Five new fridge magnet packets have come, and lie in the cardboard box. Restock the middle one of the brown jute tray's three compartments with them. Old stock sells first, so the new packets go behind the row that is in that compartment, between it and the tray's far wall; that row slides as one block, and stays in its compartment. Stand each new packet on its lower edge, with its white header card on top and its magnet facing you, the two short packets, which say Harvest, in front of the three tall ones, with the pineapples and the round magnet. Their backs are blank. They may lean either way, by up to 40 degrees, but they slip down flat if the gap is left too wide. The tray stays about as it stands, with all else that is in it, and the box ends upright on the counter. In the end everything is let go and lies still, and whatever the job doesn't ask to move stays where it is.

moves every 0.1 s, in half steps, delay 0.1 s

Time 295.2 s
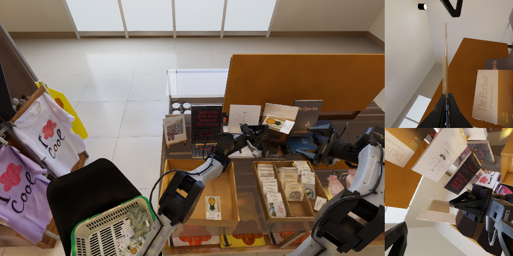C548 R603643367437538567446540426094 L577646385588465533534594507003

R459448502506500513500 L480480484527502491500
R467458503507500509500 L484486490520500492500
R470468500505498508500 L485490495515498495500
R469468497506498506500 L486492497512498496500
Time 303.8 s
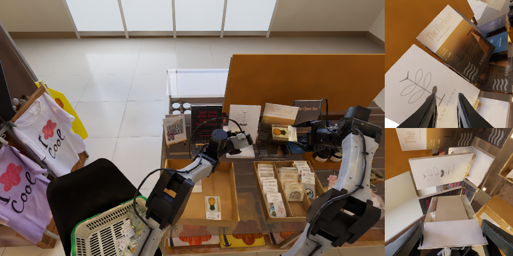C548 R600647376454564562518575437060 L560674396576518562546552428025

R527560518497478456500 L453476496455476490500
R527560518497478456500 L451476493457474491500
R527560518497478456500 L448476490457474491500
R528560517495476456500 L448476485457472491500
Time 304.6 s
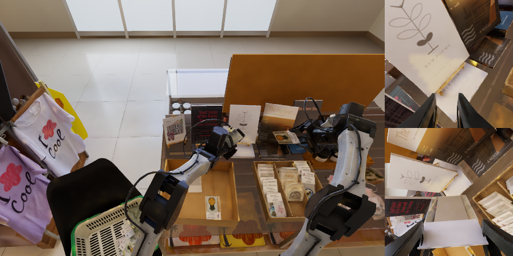C548 R604653377466575556556565448060 L550683394560548564565518426025

R531558514492474459500 L436474470462464495500
R531556514492474459500 L434474465462464495500
R529556513490472458500 L432474465463462495500
R529556513490472458500 L430472459465460496500
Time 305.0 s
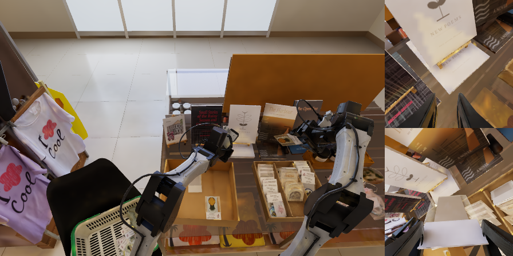C548 R606655378473581552574552458060 L541688389547565560578502438025

R530556511490472458500 L428470457467460498500
R531556509487472459500 L426468452468458499540
R533554510487470459500 L423470449468458501540
R532554512487470459500 L420466445470456502539
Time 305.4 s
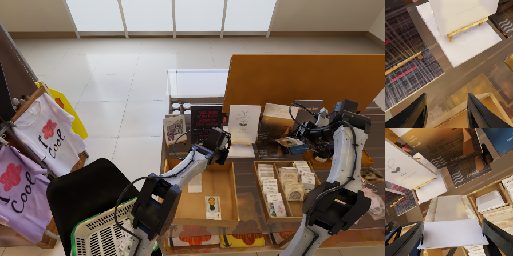C548 R608657378479585549586540468060 L533690383535576555587495452064

R531556509485470460500 L417466442471454504520
R530554507485470460500 L414464439473454505510
R531552509485470460500 L413462434474454508500
R531552507484468462500 L410460431476452508500
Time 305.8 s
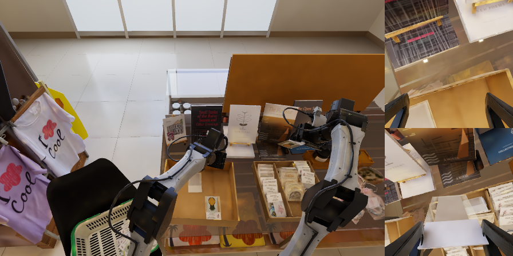C548 R610659377486588545595525481060 L523691375520586547596493472083

R533550508484468462500 L408462426475452510500
R529548508485478471500 L429464444485464507500
R525552507482478472500 L439494457488470509500
R526556510483478470500 L445524463491474507500
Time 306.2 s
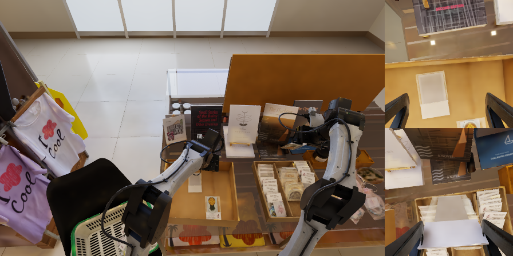C548 R612661377492591541599512493060 L514691368507591541599497490083

R524556509484480475500 L454528468492478505500
R523572508486488480500 L464536483497484503500
R521590508487492484500 L478538501505490498500
R520588509490496488500 L484538503505494498500
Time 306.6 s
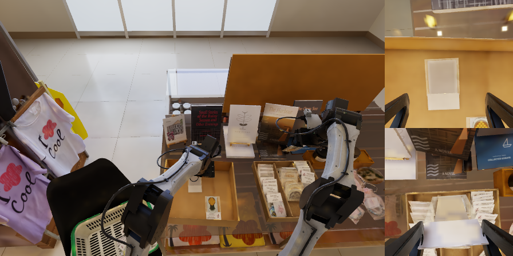C548 R613669376493594534600507501060 L509700363500594535600501498083

R520554516499498485500 L490536509508496496500
R520526520508500484500 L498530518510496495500
R520520516508500484500 L496538518508496496500
R517518512505500485500 L495540515505496498500
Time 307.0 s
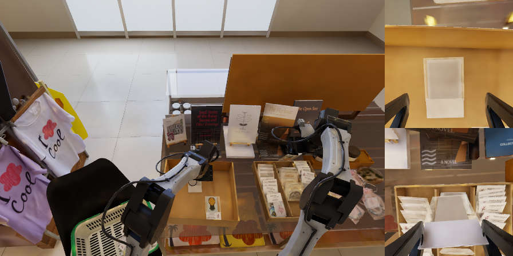C548 R613677375493595531600507502060 L509707364501593536600500499083

R519516513505500485500 L493538512
R519512513503500486500 L492524510
R517512511503500486500 L493518508
R516510508503500486500 L491518507
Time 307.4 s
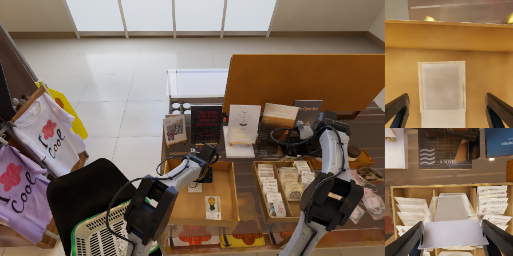C548 R614679375494595532600506502060 L509710365501593537600499499083

R516514508502500488500 L490522505
R517514506500500487500 L489526502
R516514508502502488500 L490526503
R517514506500502487500 L490520503
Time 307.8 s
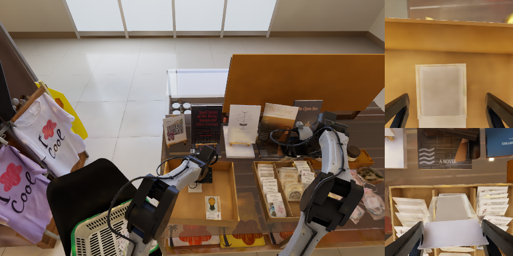C548 R613681375494595531600506503060 L509713365501593537600499499083

R515512505500502487500 L490514503
R516506508502502488500 L490510503
R516506508502502488500 L490508503
R514504507502502488500 L489508500
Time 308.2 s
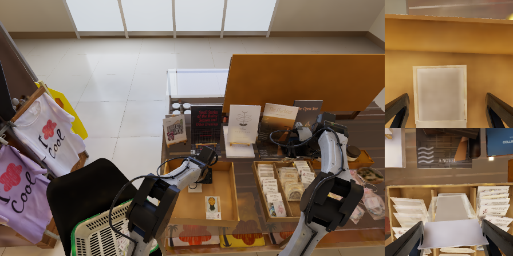C548 R614681375494595531600505502060 L509714366501593538600499499083

R514504507502502488500 L489506500
R512502507502500490500 L489506500
R509500505501500492500 L491504501
R505500504 L496502501
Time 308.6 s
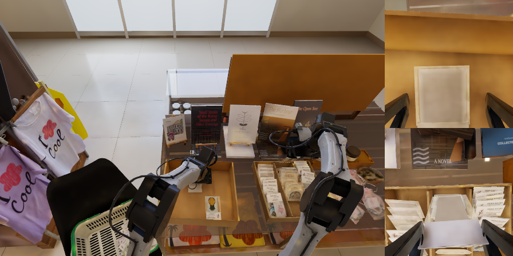C548 R615682376499595532600501502060 L508715366501593538600499500083

hold
hold
hold
hold
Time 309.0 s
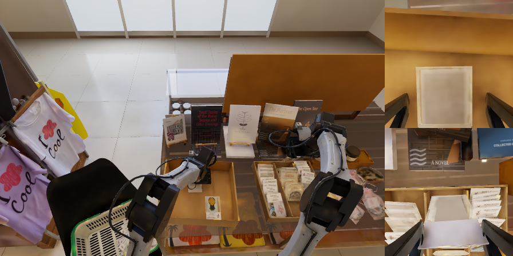C548 R616682376500595532600499502060 L508715366501593538600499500083

R497510501497500503500 L499502504
R498518506492502504500 L497508509
R497526509489502502500 L497516508
R495534513486504503500 L498526506
R495548513481506506500 L499522504
R495564507476508508500 L499514502
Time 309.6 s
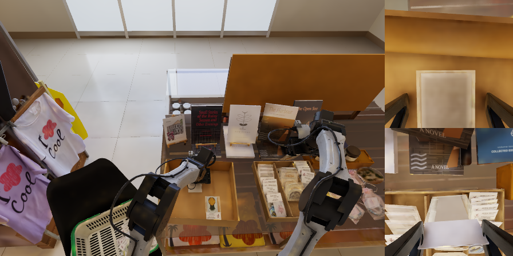C548 R615680379501594534600497504060 L507717367501592538600499501083

R499578504473508509500 L500508500
R499584504476508508500 L501510498
R498580499480508508500 L499510497
R497572497483508506500 L499510497
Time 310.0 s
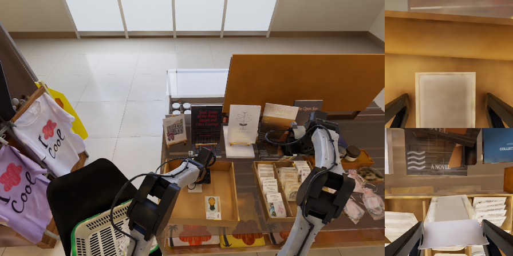C548 R615686381500596528600499503060 L508717367501592539600499501083

R497568484483508506500 L499510497
R496562475483506506500 L499510497
R496566475483506506500 L499510497
R497570478480506508500 L499508497
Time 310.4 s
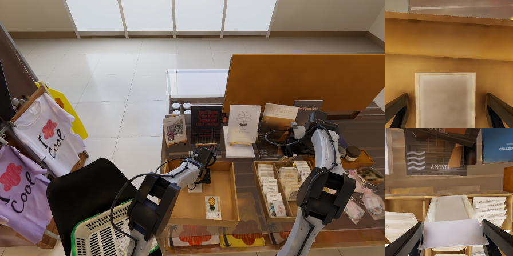C548 R615686381501595530600498503060 L508717367501592539600499501083

R497580478480506508500 L499508497
R497588478479506510500 L499508497
R497586478478506509500 L499508497
R499586480478506509500 L499508496
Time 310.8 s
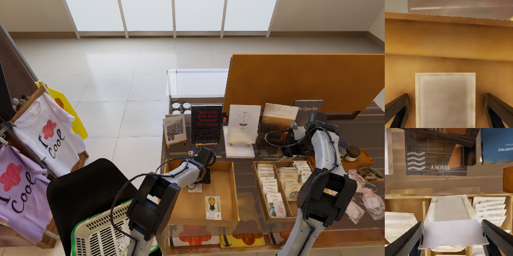C548 R615686380502595531600497503060 L508717367501592539600499501083

R499586480477506511514 L499508497497500501494
R499586480477506511513 L499508497497500501494
R498582482478506509509 L501508496496502501489
R500562487483506506500 L504508495496502499489
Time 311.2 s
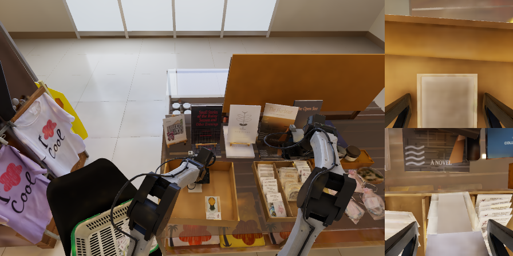C548 R614693379500597525600500503072 L507717368500592540600499502072

R502544490487506506500 L502508494496502499489
R500526494492506504500 L503508492496502499489
R501510496497504503500 L501508492496502501489
R499502496 L501508492496502501489
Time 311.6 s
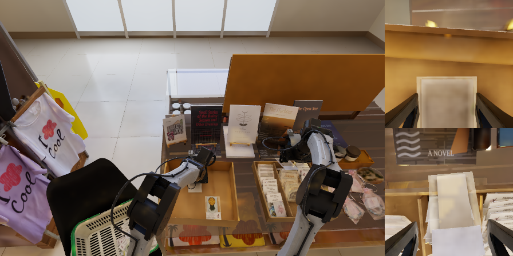C548 R614697378499598522600501501072 L507717368500591540600499502060

L502508490494502500489
L502508490494502500494
L502508490494502500494
R499466496504500499500 L503474486494502500494
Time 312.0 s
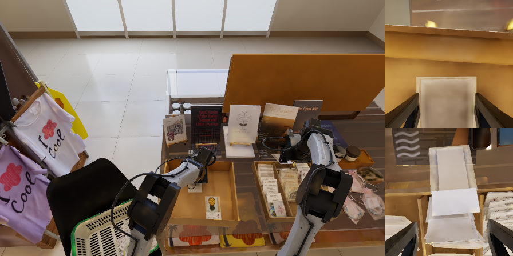C548 R614697378499598522600501500072 L507717368500591540600499502060

R502432494511500500500 L506438483494502500504
R488408487516498497500 L513418477492500497500
R475384480521494495500 L520400475493500495500
R452376474524490492500 L526398475495496490500
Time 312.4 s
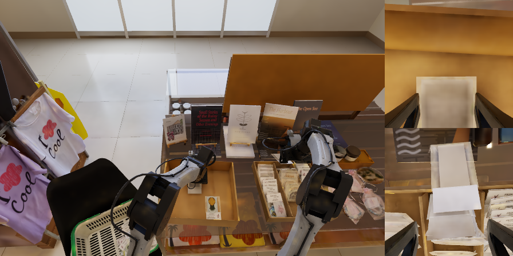C548 R614694377499597522600501500072 L507716365499594533600501501060

R431388468521486490500 L532400477497494486500
R427418473516486491500 L534406478499494485500
R423434476514486490500 L541396475498494482500
R430440470515488488500 L548386475497492480500
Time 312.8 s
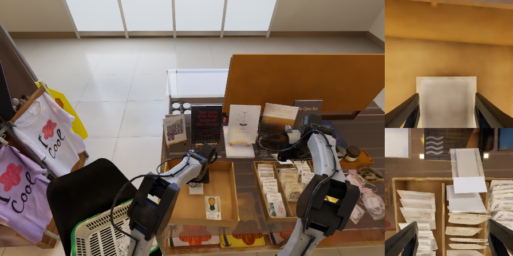C548 R601683370499596526600499508072 L510711362501597525600498504060

R444438473517492489500 L547384477499492480500
R445426476524492485522 L552394474496490477500
R444422478529492485522 L553408470490490475500
R447428476526492486512 L551418472490490475500
